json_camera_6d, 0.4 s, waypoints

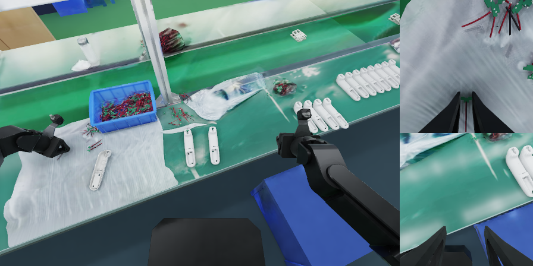R 283 21 583, 2 -20 98, 100 -1 -2, 48. L -514 59 677, 10 27 96, 93 32 -19, 15. Base. Camera 626, -1 -50 -87
{"right": {"position": [0.283, 0.021, 0.583], "rotation": [-0.009, -0.980, -0.200, 1.000, -0.005, -0.018], "gripper": 0.048}, "left": {"position": [-0.514, 0.059, 0.677], "rotation": [0.355, -0.909, 0.217, 0.929, 0.319, -0.186], "gripper": 0.015}, "base": [0.000, 0.000, 0.000]}

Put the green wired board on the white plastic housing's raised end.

{"right": {"position": [0.283, 0.021, 0.583], "rotation": [-0.009, -0.980, -0.199, 1.000, -0.005, -0.019], "gripper": 0.049}, "left": {"position": [-0.508, 0.059, 0.674], "rotation": [0.357, -0.909, 0.217, 0.928, 0.317, -0.197], "gripper": 0.009}, "base": [0.000, 0.000, 0.000]}
